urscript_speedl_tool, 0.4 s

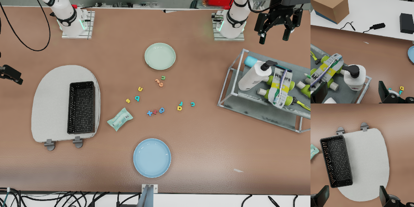R -530 621 298, 3 100 -1, -100 3 9, 89. L 433 564 430, 10 78 -61, -98 -1 -18, 89. Camera 1035, 1 95 33, 100 -1 0

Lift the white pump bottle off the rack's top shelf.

speedl(in_tool([0.000, 0.000, 0.000, 0.00, 0.00, 0.00]), a=5) # right
rq_move(0) # right
speedl(in_tool([-0.044, -0.001, 0.045, 0.00, 0.01, 0.00]), a=5) # left
rq_move(0) # left
